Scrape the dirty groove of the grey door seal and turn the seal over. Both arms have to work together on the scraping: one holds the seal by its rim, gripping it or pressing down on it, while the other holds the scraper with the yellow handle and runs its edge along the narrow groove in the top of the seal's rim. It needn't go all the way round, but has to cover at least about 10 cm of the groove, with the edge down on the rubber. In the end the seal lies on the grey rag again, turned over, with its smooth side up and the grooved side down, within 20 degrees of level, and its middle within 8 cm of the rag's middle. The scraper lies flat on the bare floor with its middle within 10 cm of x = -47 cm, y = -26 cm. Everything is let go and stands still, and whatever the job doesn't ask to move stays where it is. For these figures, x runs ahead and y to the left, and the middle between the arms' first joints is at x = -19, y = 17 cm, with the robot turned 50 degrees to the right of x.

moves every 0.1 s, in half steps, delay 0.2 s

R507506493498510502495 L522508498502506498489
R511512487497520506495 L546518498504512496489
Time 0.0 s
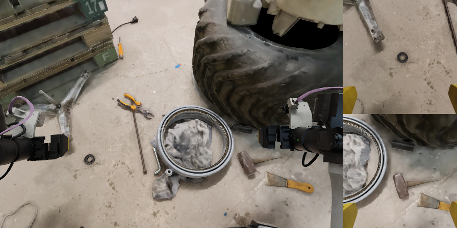C559 R584635307502588548600498499094 L409633302497589546600502503095

R518520478495532508492 L569526497508520497481
R523522470495538510494 L583520498515522495487
R522512476497534506500 L558506502517514496493
R522510476499534506495 L558506506519514494488
R523512474497536508495 L565510508517514494488
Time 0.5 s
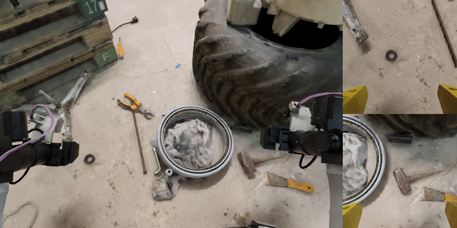C559 R586639304504590543599503485085 L421639300505589546600500490072

R523514472497536508500 L570516507515518493493
R525514472497538508494 L574514507517518494487
R523518470495540508494 L571514509519516494487
R523516470495538506500 L570512507517516494494
R523518470495538506495 L571510509519514492488
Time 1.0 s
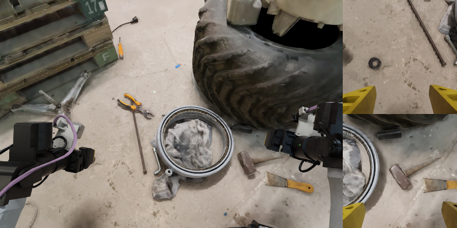C559 R589642301508591540594506467077 L432644299513586549598498478051

R523518466495540508495 L573512511519514492488
R523516468495538508500 L569512509519514492493
R523518468495540508494 L571510511519514492487
R523522466493540507494 L573510511519516490487
R521522468493538507500 L571506511519514490493
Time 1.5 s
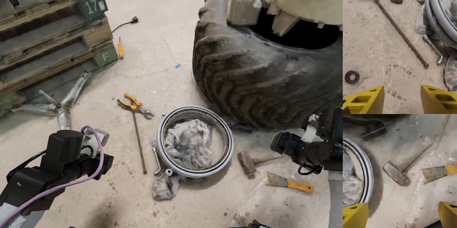C559 R593645297511593534584509447070 L448650298523583551593496463034

R523522468493538507500 L573508511519516490488
R525522468493540507500 L577508512521516490488
R523522468493536505500 L573506511519516490493
R525524468493538505500 L575508511519516490487
R527528470493540507500 L579510514517516490487
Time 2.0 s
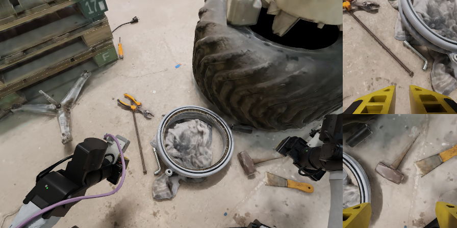C559 R598651293513595527568511427065 L464657296535578552585496448013

R527524472493538505500 L575512513517516490500
R531528475493538505500 L579514512517516490500
R534534477493540507500 L583512512517518488500
R530532481493536505500 L573504511517514488500
R534540481491540507500 L573506511517514488500
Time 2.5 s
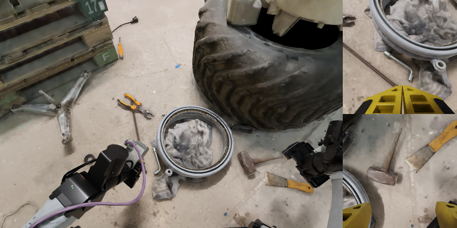C559 R603656288513597520549511414065 L478663296544574551577497437000

R540546482491542509500 L577506510517516488500
R550558479489550511500 L584510508517520488500
R554564481489552511500 L584512508515520489500
R553566487491552511500 L576506507517518488500
R555566489491552509500 L572500507517518488500
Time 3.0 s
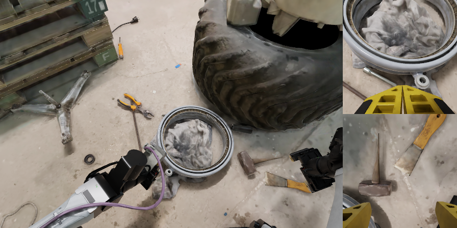C559 R611665285510599511523508403065 L491669296552570548570498428000

R555562491491548509500 L550492507515514489500
R549556491493542507500 L533488507511508491500
R535540491493532505500 L520484504509504493500
R525534490494528503500 L516488502507504495500
R521530490494524503500 L512490499504504496500
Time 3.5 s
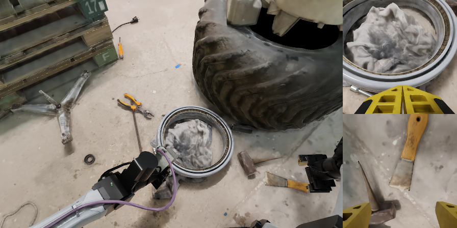C559 R620676285506600504496505400065 L498671297557566549565500424000

R521530488493522505500 L510492501504504496500
R517526486493520505500 L508494501
R511522487493516505500 L508496501
R509520487494514503500 L504498498
R507520487493514505500
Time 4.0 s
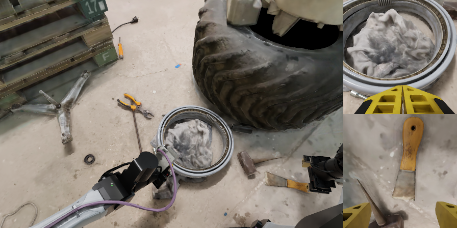C559 R625681285505600503483504401065 L499669297559564549564500423000

R509520487493514505500
R507522487491514505500
R503516486493510505500
R501510488494506503500
R499506488494506503500
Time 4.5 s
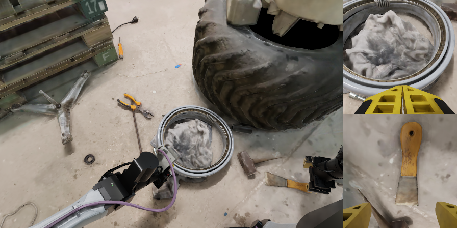C559 R627684285503600502477503403065 L500669297559564549563500423000

R497504488494504503500
R497504488494504503500
R497504488494502501500
R497502488496502502500
R497502490
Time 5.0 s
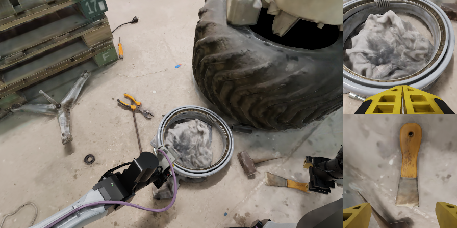C559 R628684285503600501475502403065 L500669297559564549563500423000

R497502490
R497502494
R496502496
R498502498
hold
hold
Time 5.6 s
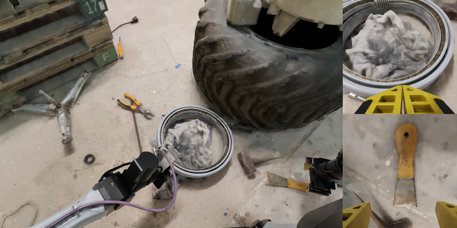C559 R627685284503600500474500403065 L500669297559564549563500423000

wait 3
R505528507507498509495 L523504512502500496500
R511554513514496517495 L546506523507502491500
R513578511516498524500 L550524525507502491500
R513584513516498524500 L544530522507502491500
R513574515515496515500 L529532515507500491500
R512562517515496510500 L517536510505500492500
R510540517514496503500 L512526505505500494500
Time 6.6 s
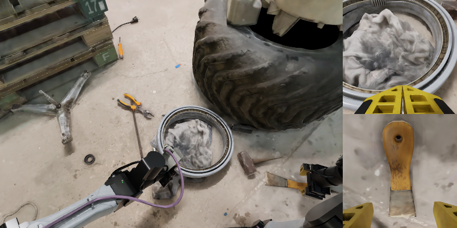C559 R629699281488599501471498404061 L505676299561563549562500422000

R510534517512496501500 L512520505505500494500
R509530515508496499500 L509516507505500494500
R505532513506496501500 L510520505
R503524512506496501500 L508516505
R501516510506496501500 L506512503500500498500
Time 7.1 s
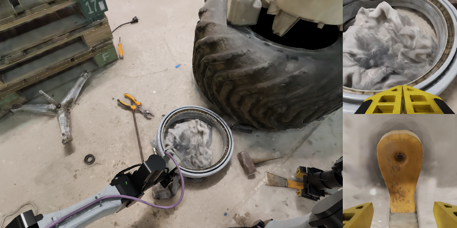C559 R630707281486599503471499404061 L505683299561562549562500422000

R499512510506496501500 L506510503
R497514508 L504514500500500500500
R495516506504498504500 L502520500
R495516506 L500524498498500504500
R495514506 L498526498
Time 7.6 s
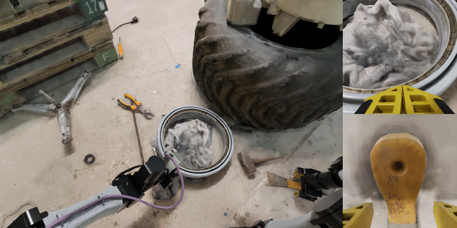C559 R629709281486599503471499404061 L505684299561562549562500422000

R495508506 L498526496495500506500
R497504508 L496526496495500506500
R499502510 L496526496495500506500
R499502510 L496526496495500506500
R499502510 L496526496495500506500
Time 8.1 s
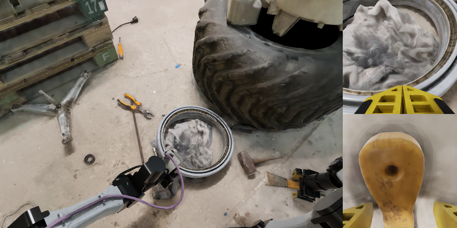C559 R629711281485599502471498404061 L505684299562561549562500422000

R499502508 L495524493495500506500
R499502506 L493524493493500507500
R498502504 L493522493493500507500
R500502504 L493522493493500507500
R500502504 L493522493493500507500
